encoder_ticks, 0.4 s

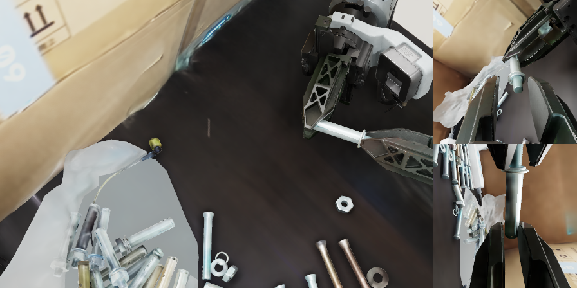R joints 6 -21 0 -13 -65 -25 -7, 271 -131 101, 90 44 -1, 8 -13 99, 10. L joints -28 32 -43 -18 14 1 -20, 246 -77 113, 40 -90 -17, -69 -18 -70, 25. Camera 503 12 562, -29 -35 -89, -77 64 0
2122,1807,2045,1897,1314,1767,1970,10,1728,2414,1557,1840,2212,2063,1821,25

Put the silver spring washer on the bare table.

2122,1805,2046,1897,1315,1768,1970,0,1730,2415,1553,1841,2213,2065,1825,5
